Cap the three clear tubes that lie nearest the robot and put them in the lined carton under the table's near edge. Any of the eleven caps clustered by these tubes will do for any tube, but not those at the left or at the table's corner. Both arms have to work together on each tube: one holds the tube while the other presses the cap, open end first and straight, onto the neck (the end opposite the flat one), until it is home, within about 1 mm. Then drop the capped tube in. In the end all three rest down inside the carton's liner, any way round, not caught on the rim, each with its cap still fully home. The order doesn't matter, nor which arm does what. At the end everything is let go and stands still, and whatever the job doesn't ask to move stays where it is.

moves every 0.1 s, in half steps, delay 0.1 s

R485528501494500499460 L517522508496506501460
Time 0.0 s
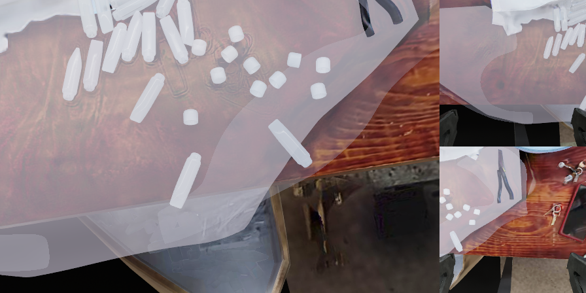C571 R564599323489588546598501520090 L432602298494590543598498518090

R471556502488500497460 L535544518489514502460
R450596505479502495474 L559580529483522502467
R438614513477504493494 L573600541479528504488
R434626520475508492500 L576612545476528505494
R433632524475512492500 L575612551478528507500
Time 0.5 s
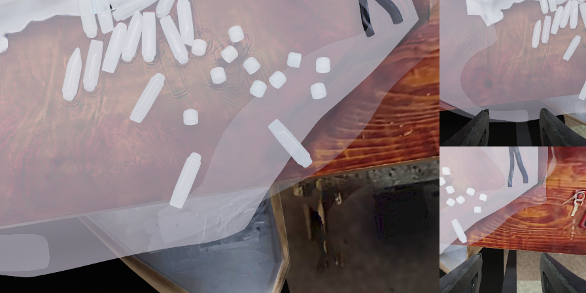C571 R555615321490594531597503524046 L443614302500594534600499503039

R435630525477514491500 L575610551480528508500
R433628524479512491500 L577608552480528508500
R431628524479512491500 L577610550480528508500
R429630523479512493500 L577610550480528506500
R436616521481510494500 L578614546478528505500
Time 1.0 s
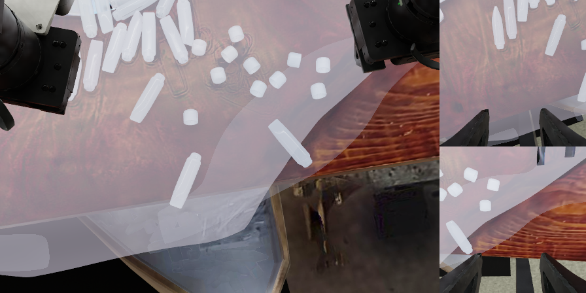C571 R540646323497600508598501521046 L462640312502599514597501477039

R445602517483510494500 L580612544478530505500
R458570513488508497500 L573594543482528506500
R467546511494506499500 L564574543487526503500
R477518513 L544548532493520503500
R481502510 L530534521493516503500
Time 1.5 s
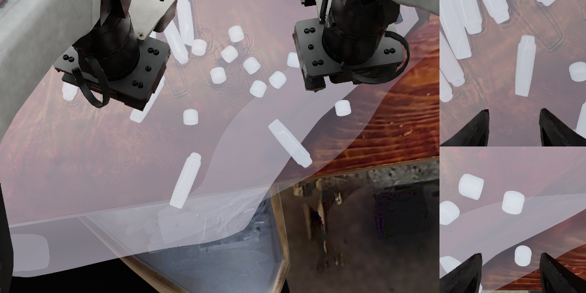C571 R534662324501600498598500517046 L475659319501600501593500462039

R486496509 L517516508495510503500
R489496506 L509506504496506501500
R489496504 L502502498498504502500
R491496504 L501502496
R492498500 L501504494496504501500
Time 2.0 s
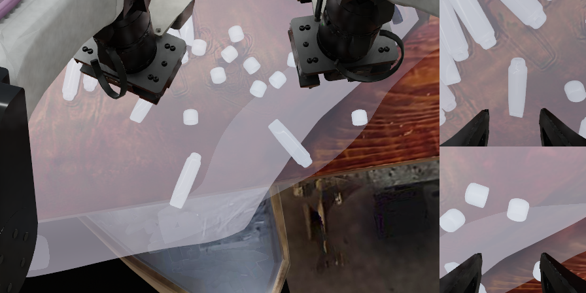C571 R532662325500600500599500516046 L478662322501600500591499459039

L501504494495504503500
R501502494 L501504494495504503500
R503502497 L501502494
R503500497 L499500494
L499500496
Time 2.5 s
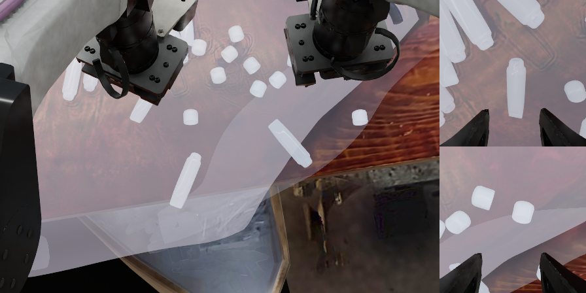C571 R531662325500600499599500516046 L478662322500600499590500457039

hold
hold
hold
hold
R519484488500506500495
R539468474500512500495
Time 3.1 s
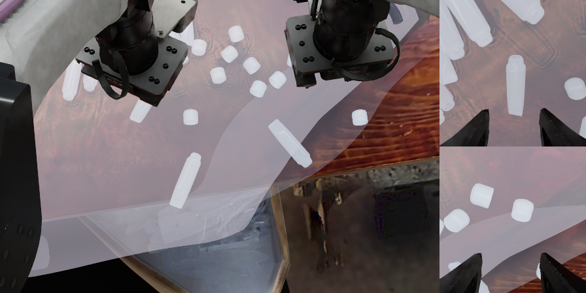C571 R532662325500600499599500516045 L478662321499600498590500457039

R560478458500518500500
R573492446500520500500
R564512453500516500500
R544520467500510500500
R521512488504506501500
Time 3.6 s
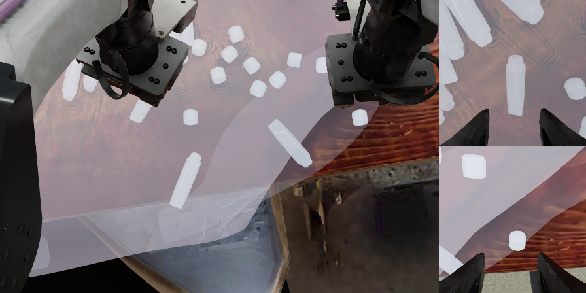C571 R542661317501600496600499507042 L478662321499600498590500457039

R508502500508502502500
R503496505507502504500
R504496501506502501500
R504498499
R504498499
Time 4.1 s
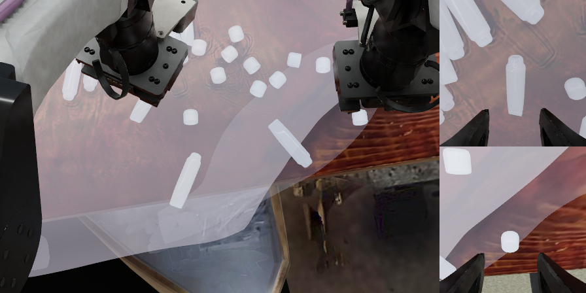C571 R543662316500600497600500505042 L478662321499600498590500457039

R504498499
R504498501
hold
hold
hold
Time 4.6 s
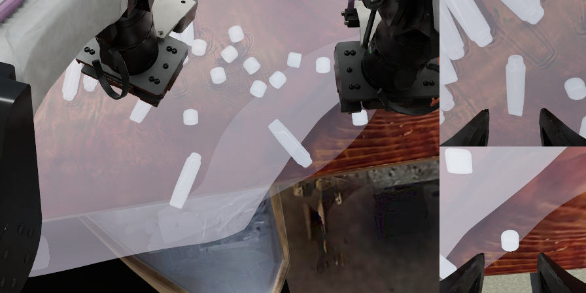C571 R543662316500600498600500505042 L478662321499600498590500457039

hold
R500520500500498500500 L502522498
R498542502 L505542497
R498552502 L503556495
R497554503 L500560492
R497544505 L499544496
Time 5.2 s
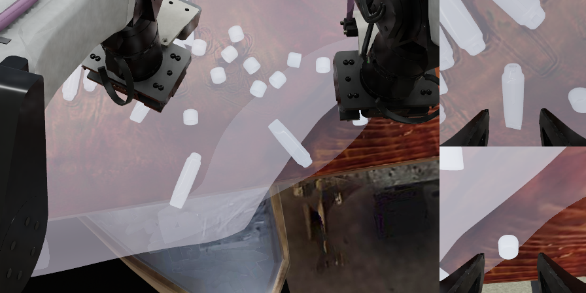C571 R544666315500600498600500505042 L478667321499600498590500456039

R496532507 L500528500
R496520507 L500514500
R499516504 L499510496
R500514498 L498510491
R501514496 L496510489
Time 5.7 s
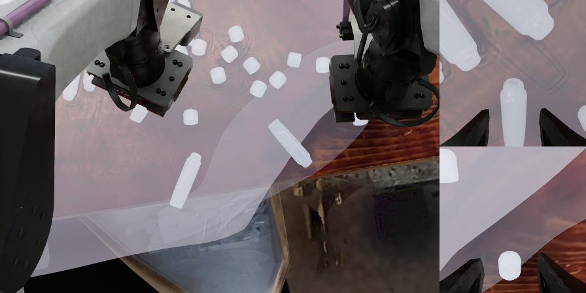C571 R543669317499600500600501505042 L479671322500600500590500456039

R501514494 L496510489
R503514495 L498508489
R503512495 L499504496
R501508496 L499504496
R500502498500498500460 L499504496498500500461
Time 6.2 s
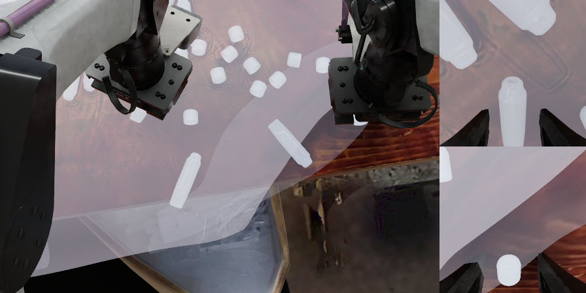C571 R543671316500600499600500505042 L478672321500600499590500456039

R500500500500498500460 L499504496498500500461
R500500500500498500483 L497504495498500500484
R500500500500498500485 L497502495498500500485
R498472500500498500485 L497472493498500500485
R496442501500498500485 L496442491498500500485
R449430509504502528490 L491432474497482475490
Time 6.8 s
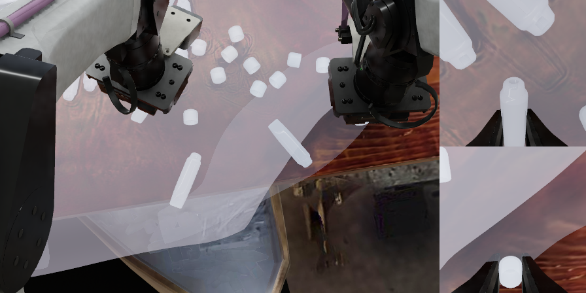C571 R544670315500600497600500505017 L478671320499600497590499456016

R401424521510506557490 L489422465501462451490
R358436524509506582490 L489428455501446429490
R332448527506506595490 L492440451500436416490
R315452531502500603490 L519450453500438408490
R311452532497494606490 L540446458503440402490
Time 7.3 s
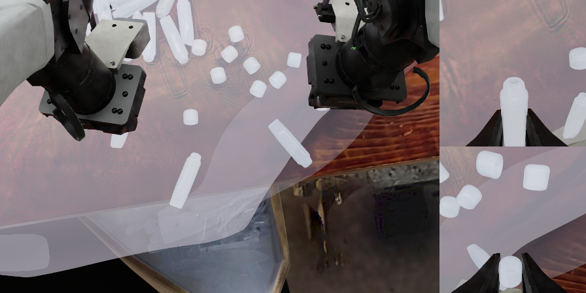C571 R527663319467595501595533503017 L473664309528596497594472483016

R310456528491486607490 L570436462504442398490
R310450526487478606490 L587426466507444395490
R310440528487470606490 L580428501508460416490
R311424532489464606490 L561432540512472437490
R354420513498470584490 L536440567515484460490
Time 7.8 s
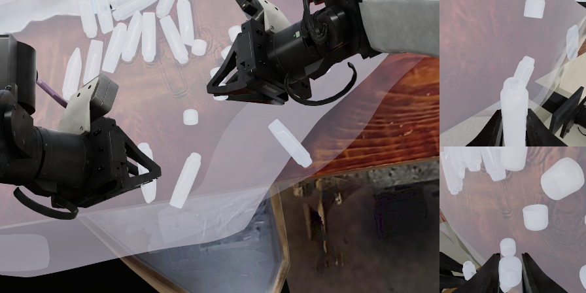C571 R492663323420558486558581501017 L483660297572569511567428518016

R401424486503476562490 L522454558514492474490
R444430473504484540490 L513464542510496482490
R467448472505490526490 L509468533509498486490
R479456483504492517490 L507470524509500488490
R481456492507494516490 L508470520508500490490
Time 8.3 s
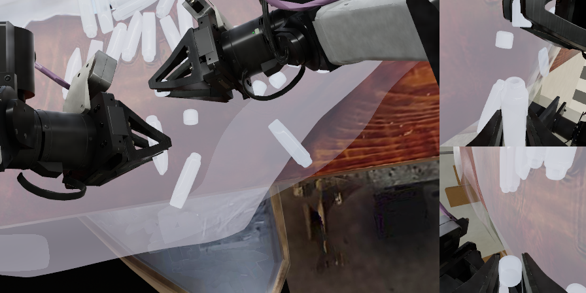C571 R482659320411540479541591502017 L485658302575564516561423519016

R482452498507494516490 L506470520510500490490
R484454499507494514490 L506470520510500490490
R484456497507494514490 L504474517510500492490
R487458495507494514490 L504480511507502495490
R486462497508494512490 L503488505
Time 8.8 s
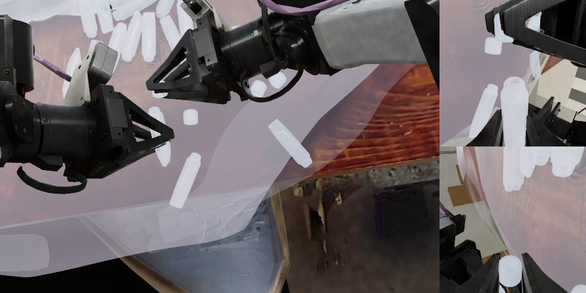C571 R481658320410538478538592503017 L486656304578560518558420517016

R492474498505496507490 L500492502
R496488499
hold
hold
hold
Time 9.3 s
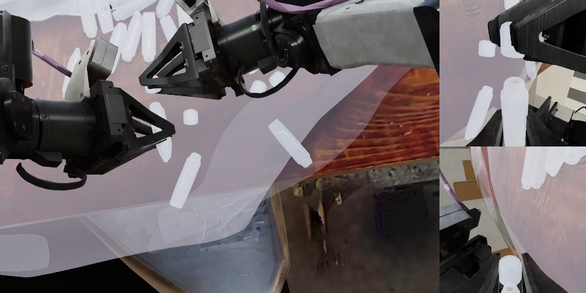C571 R480654319409535477534594506017 L486654305578559518557420516016

hold
hold
R499502496
R500504490
R501504486
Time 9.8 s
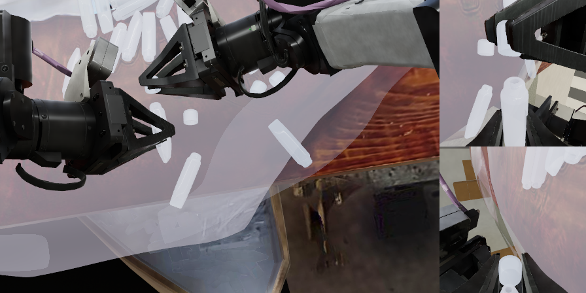C571 R479654319409535477534594506017 L486654305578559518557420516016

R505504485
R508506483
R508506481
R509508479
R507506479
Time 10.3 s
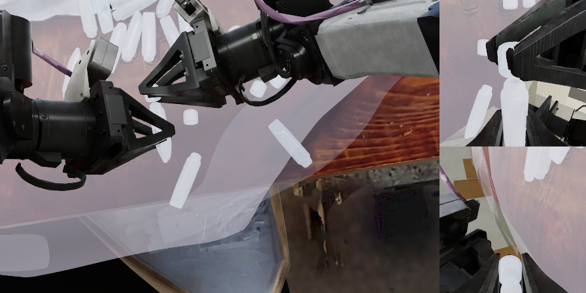C571 R480653316409534477534594506017 L486654305578559518557420515016

R508506475
R509506469
R508506475
R506506481 L499502504
R503506484 L496502507
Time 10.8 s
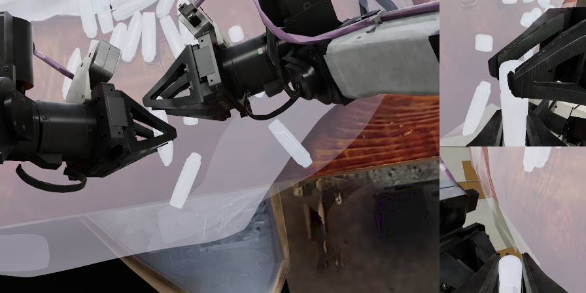C571 R481653313409535479534594507017 L487654304579559516557419516016

R503506484 L496502507
R503506484 L496504507
R503506484 L496502507
R504506482 L497502505
R503506484 L497504505
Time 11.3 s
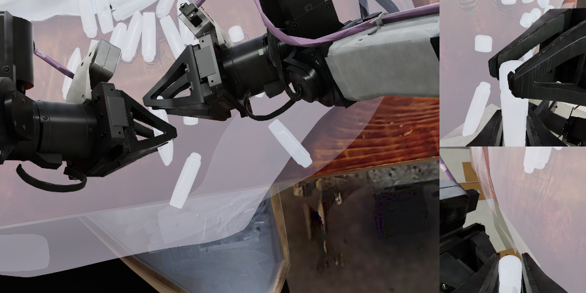C571 R481653313409535480534594507017 L487654304579559516557419516016

R501506486 L497502505
R501506488 L497502505
R499506496 L497502505
R497506505 L497502505
R495506511 L497502505
R494506517 L497500505
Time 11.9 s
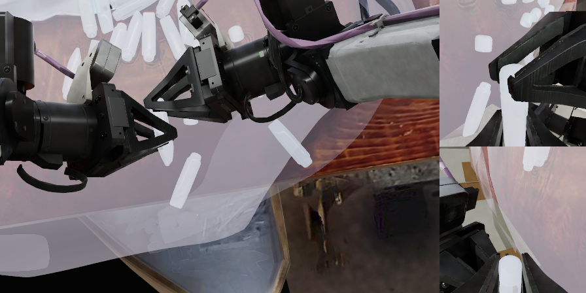C571 R481653313409535480535594507017 L487654304579559517557419515016

R495506515 L497502503
R497506512
R498506510
R498506508
R498506508
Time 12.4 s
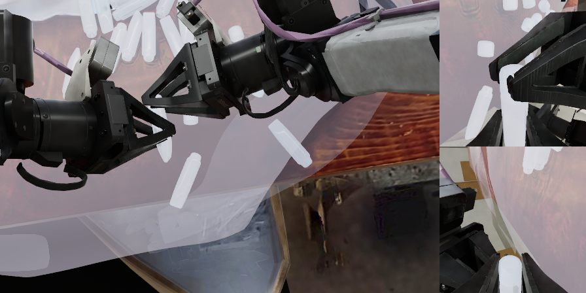C571 R481653314409536479535593507017 L486654305578560518558420515016

R498506508
R500506508
R503504507 L503500497
R503504507 L505500495
R503504507 L505500495
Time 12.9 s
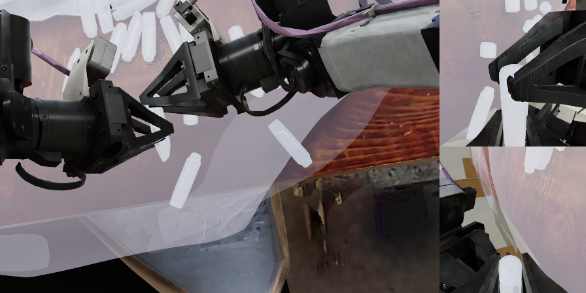C571 R480653314409534477534594507017 L486654305578560519558420516016

R503504507 L505500495
R503504507 L505500495
R503504507 L505500495
R503504505 L503500495
R503504505 L503500497
R501504504 L503500495
R501502504 L503500497
L503498497
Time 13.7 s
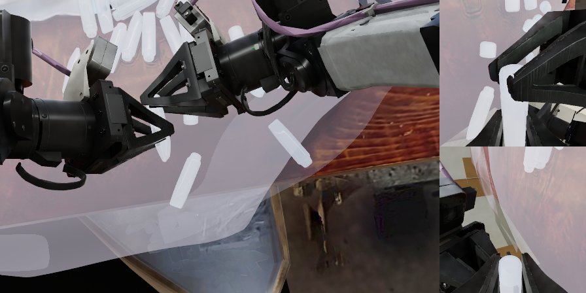C571 R480654314409534476534594506017 L486654305578560518558420516016

R499502504 L503498497
L503498497
L503498497
R501502504 L503498497
R501502504 L503498497
hold
hold
R500502502502502500531
R500502502502502500531
R500500502502502500524
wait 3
